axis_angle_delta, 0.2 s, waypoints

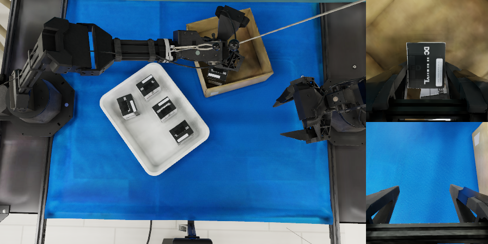R -55 -226 163, -12 56 -82, 98 22 1, 69. L 164 -73 50, 38 -15 -91, -40 -92 -2, 47. Camera -199 18 877, 18 1 -98, 3 -100 -1

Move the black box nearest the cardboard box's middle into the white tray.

right position: 0.0 0.0 0.0; rotation: 0.93 -0.38 -0.03 0.1; gripper: 7.0
left position: 0.2 -0.7 2.3; rotation: -0.63 -0.02 -0.78 0.2; gripper: 4.2
